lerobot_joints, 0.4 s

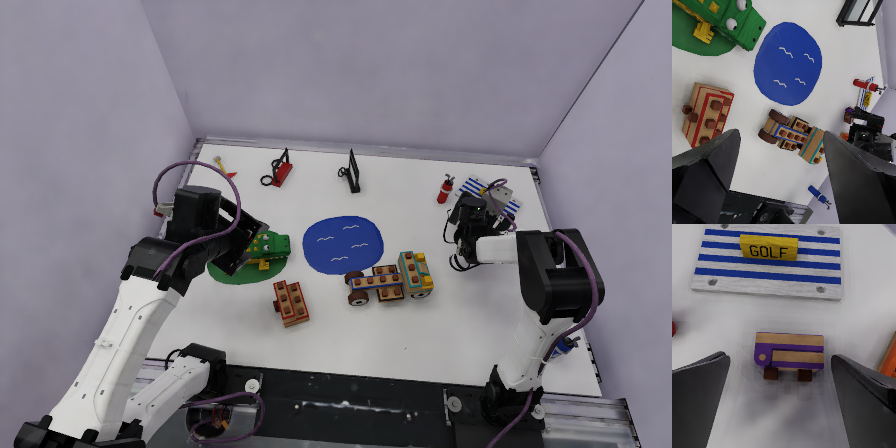R joints 8 113 52 30 39 18, 470 -331 57, 75 -52 -40, -56 -83 1, 85. L joints -11 51 58 -52 0 -68, 241 231 244, 69 -12 -72, 58 -49 65, 73. Camera -135 50 882, 56 2 -83, 7 -100 3
{"right_j1.pos": 8.0, "right_j2.pos": 112.6, "right_j3.pos": 52.0, "right_j4.pos": 29.6, "right_j5.pos": 38.9, "right_j6.pos": 17.8, "right_grip.pos": 93, "left_j1.pos": -11.4, "left_j2.pos": 51.0, "left_j3.pos": 58.0, "left_j4.pos": -52.3, "left_j5.pos": -0.5, "left_j6.pos": -67.7, "left_grip.pos": 81}

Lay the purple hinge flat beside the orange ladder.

{"right_j1.pos": 7.6, "right_j2.pos": 112.7, "right_j3.pos": 51.4, "right_j4.pos": 31.5, "right_j5.pos": 39.4, "right_j6.pos": 18.3, "right_grip.pos": 94, "left_j1.pos": -11.4, "left_j2.pos": 51.0, "left_j3.pos": 58.0, "left_j4.pos": -52.3, "left_j5.pos": -0.5, "left_j6.pos": -67.7, "left_grip.pos": 81}
